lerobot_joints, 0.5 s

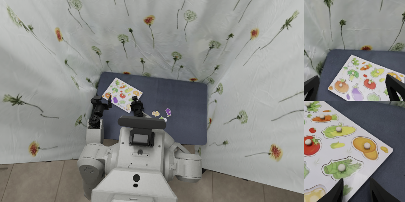R joints -2 -13 51 101 -33 -32 -41, 466 118 51, 76 25 -61, 31 -95 0, 36. L joints -34 9 17 -142 16 40 5, 406 321 281, 94 -1 -35, -1 -100 0, 89. Camera 37 -35 1371, 32 1 -95, 8 -100 2
{"right_j1.pos": -2.4, "right_j2.pos": -12.6, "right_j3.pos": 51.2, "right_j4.pos": 100.8, "right_j5.pos": -32.7, "right_j6.pos": -32.4, "right_j7.pos": -41.0, "right_grip.pos": 40, "left_j1.pos": -34.0, "left_j2.pos": 9.0, "left_j3.pos": 17.4, "left_j4.pos": -141.5, "left_j5.pos": 15.8, "left_j6.pos": 39.8, "left_j7.pos": 5.0, "left_grip.pos": 99}

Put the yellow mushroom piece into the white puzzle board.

{"right_j1.pos": 10.2, "right_j2.pos": -17.8, "right_j3.pos": 44.6, "right_j4.pos": 111.2, "right_j5.pos": -30.8, "right_j6.pos": -31.5, "right_j7.pos": -44.3, "right_grip.pos": 40, "left_j1.pos": -33.8, "left_j2.pos": 8.9, "left_j3.pos": 17.5, "left_j4.pos": -141.8, "left_j5.pos": 15.8, "left_j6.pos": 40.1, "left_j7.pos": 4.8, "left_grip.pos": 99}
